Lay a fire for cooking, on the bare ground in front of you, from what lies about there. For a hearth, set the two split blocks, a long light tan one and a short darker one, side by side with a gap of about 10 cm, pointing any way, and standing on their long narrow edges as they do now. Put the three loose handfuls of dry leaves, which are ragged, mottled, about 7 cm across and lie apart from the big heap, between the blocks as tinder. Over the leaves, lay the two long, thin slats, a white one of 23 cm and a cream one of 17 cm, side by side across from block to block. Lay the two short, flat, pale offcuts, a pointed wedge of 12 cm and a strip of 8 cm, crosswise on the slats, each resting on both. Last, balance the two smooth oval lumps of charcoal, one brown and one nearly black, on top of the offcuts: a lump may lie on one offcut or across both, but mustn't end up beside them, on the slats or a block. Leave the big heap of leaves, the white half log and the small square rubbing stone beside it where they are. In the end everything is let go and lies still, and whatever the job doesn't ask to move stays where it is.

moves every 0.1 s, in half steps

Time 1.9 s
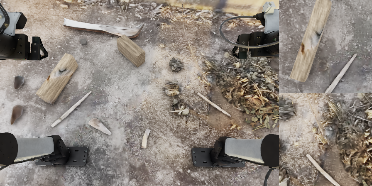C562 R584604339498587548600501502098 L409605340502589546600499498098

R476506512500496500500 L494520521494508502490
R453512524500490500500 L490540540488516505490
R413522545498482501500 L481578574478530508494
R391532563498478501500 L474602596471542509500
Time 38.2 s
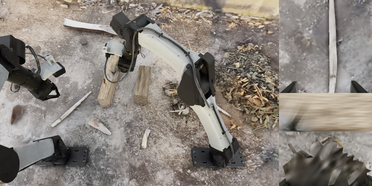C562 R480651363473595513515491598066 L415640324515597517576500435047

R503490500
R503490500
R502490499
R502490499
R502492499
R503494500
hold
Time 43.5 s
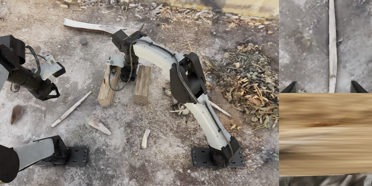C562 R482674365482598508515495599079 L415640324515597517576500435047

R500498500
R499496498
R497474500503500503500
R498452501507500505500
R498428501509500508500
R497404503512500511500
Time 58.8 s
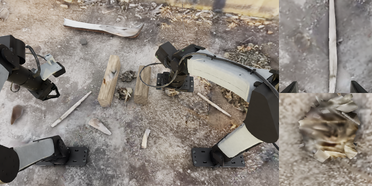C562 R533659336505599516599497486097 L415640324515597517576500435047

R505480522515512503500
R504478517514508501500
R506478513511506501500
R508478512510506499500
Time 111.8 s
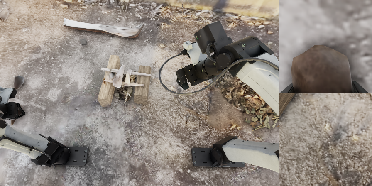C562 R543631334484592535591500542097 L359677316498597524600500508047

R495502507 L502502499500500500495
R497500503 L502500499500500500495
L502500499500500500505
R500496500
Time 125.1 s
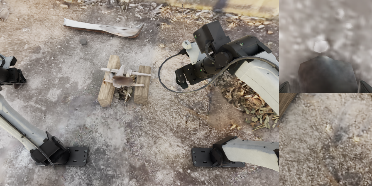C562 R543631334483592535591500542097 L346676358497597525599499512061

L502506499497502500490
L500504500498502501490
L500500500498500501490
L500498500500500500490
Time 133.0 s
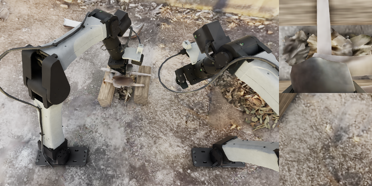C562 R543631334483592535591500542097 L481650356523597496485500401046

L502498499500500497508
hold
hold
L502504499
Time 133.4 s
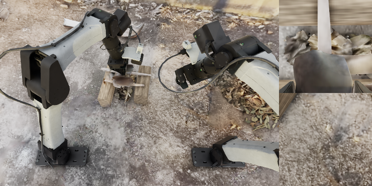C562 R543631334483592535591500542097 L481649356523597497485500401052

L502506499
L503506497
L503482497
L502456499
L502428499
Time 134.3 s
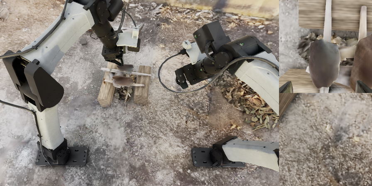C562 R543631334483592535591500542097 L479629354534594503496505400061

L410424443495430439521
L427452457500446445532
L458478481503464458521
L496502511501484473511
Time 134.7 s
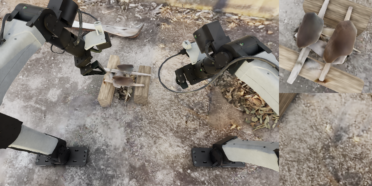C562 R543631334483592535591500542097 L464621343552584516526502403097

L510516518498494486500
L512510521498498491500
L508508519
L506510516
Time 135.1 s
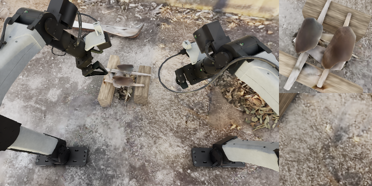C562 R543631334483592535591500542097 L465621344556582516527501404097

L503510516
L503510513
L502508509
L501502504
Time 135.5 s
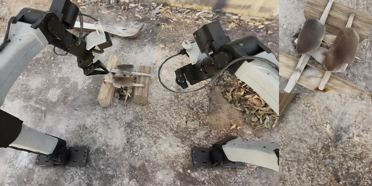C562 R543631334483592535591500542097 L466622346556581515527499404097

hold
hold
hold
hold
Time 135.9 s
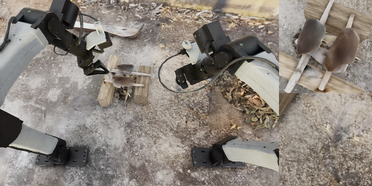C562 R543631334483592535591500542097 L466622346556581515527499404097

hold
hold
hold
hold
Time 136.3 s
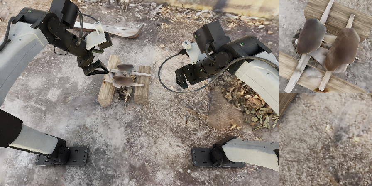C562 R543631334483592535591500542097 L466622346556581515527499404097

hold
hold
hold
hold
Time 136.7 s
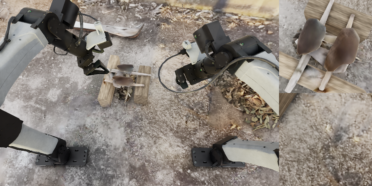C562 R543631334483592535591500542097 L466622346556581515527499404097

done
